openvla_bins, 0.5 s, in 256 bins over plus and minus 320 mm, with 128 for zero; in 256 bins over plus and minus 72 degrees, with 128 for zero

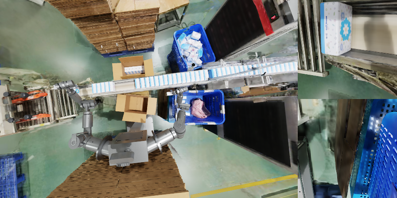R 302 -67 1224, -2 3 100, 99 -11 3, 77. L -926 -140 1013, -45 -10 89, 89 -11 44, 78. Camera 1592, 0 -4 -100

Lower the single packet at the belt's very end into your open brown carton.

128 128 128 128 128 128 204 103 131 130 117 150 128 204
